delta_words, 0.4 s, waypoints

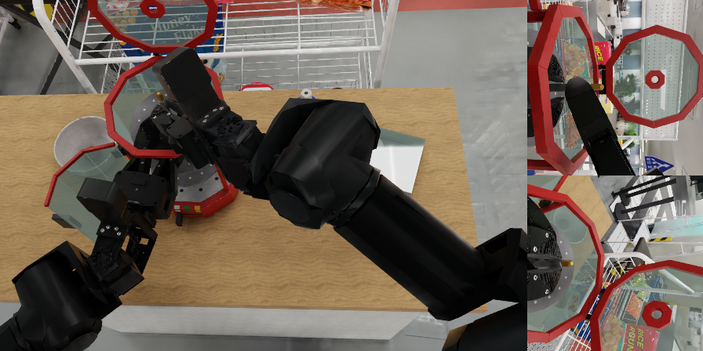R -204 609 414, -58 50 65, 75 0 66, 10. L -202 637 415, 22 0 98, 98 0 -22, 20. Camera 851, -8 90 43, 100 9 0

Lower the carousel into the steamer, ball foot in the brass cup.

R right 0 tipaway 0 close 10 L up 1 away 1 tipaway 0 close 20
